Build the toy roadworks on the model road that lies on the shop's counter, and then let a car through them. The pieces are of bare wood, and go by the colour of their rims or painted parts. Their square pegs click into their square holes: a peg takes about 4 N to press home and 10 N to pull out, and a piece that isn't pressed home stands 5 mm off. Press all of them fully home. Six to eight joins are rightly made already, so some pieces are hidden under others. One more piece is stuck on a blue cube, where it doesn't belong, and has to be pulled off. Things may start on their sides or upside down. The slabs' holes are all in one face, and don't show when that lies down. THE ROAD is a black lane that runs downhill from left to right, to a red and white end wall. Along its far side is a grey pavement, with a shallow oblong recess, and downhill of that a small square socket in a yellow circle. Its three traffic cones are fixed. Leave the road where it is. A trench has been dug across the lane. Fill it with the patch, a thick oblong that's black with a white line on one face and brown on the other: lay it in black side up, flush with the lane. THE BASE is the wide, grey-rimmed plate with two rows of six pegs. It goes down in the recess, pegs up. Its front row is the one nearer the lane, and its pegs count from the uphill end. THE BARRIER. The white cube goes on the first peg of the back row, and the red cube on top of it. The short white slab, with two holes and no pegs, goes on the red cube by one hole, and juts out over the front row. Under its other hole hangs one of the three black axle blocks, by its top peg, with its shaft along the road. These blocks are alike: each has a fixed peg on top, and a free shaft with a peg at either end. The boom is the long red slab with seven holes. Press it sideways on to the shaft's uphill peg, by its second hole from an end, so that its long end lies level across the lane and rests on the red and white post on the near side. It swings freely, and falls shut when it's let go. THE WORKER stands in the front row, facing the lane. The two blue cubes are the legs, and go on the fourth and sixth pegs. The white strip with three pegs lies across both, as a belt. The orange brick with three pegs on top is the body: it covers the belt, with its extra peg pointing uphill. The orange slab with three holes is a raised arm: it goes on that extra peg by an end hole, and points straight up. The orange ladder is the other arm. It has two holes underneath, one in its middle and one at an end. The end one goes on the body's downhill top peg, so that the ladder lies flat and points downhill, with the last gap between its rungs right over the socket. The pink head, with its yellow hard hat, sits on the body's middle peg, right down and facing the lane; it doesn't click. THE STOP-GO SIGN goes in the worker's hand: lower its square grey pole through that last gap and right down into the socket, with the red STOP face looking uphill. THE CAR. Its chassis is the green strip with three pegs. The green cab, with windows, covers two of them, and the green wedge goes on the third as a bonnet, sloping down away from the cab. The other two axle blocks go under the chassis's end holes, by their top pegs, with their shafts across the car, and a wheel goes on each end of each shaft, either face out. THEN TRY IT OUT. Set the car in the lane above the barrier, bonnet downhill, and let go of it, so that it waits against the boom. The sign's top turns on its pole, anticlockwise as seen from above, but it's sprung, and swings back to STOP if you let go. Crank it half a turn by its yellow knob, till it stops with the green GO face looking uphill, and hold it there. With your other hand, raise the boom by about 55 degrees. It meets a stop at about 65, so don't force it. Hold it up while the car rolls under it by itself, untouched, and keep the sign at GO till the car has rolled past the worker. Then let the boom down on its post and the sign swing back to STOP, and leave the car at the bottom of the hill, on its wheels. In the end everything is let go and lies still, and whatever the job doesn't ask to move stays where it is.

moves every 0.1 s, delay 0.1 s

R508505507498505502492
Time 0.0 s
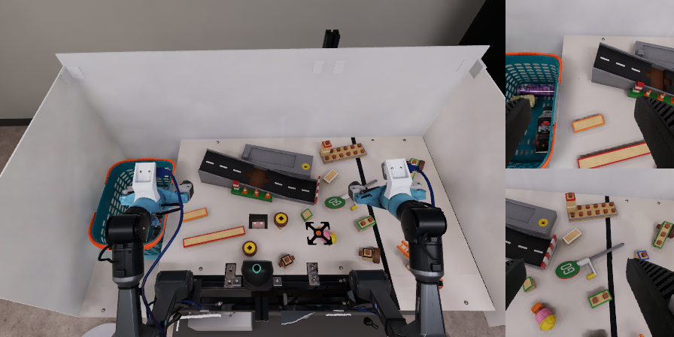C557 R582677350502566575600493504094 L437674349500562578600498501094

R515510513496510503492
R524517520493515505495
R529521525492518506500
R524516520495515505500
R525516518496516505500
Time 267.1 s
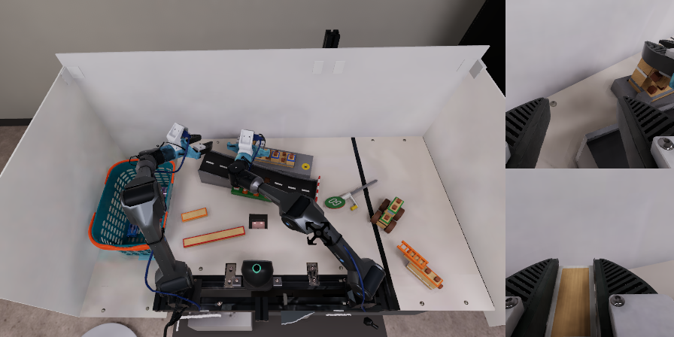C557 R498724437522527594597500477031 L449723429566537565574482435060

R502554492489501498490
R502538495492501498490
R502522497496501499490
R501507499499500499490
R500494501502500500490
R499497501
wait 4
R500500500500500500519
R500500500500500500519
R500500499500500500516
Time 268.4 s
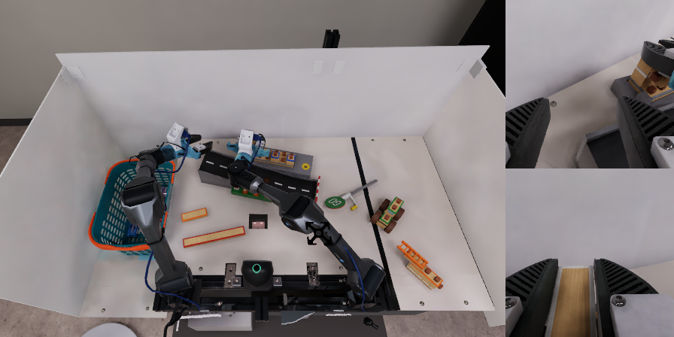C557 R497725437522527594597500477040 L449723429566537565574482435060

R500498499
R500496500
R501496500
R501496500
R500497500
R500497500
R500497500
R500497500
R500498500
R500498500
R500498500
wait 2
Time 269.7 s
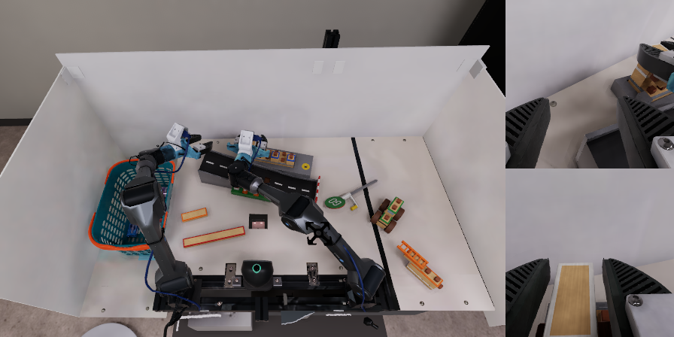C557 R497725437522528593597500477048 L449723429566537565574482435060

hold
R499491494500500500513
R498483488500500500513
R507470484498501497507
R515462481496501494500
R528466486494503490500
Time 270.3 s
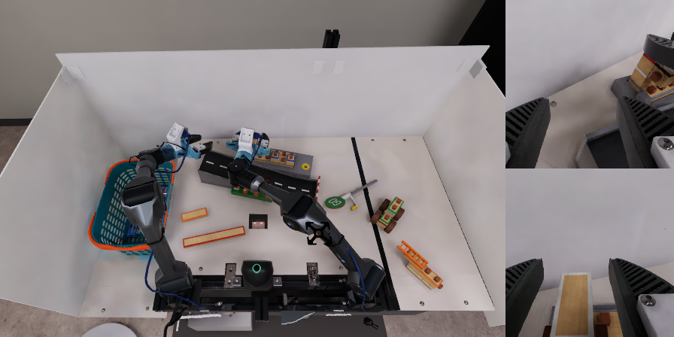C557 R498718434522528593597501477060 L449723429566537565574482435060

R538474492493504488500
R542481496491504487500
R536492499492504490500
R540494501492505490500
R543495500491505489500
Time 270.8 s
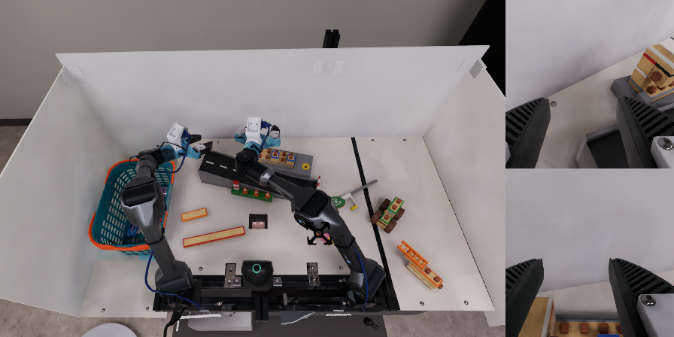C557 R509706432527532591596488476060 L449723429566537565574482435060

R548495500490505488500
R539496500492504490500
R540497499492504491500
R542499498491504490500
R548499497489505489500
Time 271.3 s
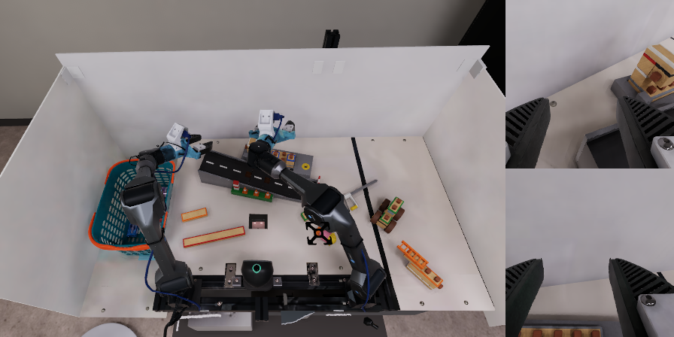C557 R523702432534537586593474474060 L449723429566537565574482435060

R540500498491504491500
R541501496490504492500
R542502495489504491500
R547502494488504490500
R539503495490504492500
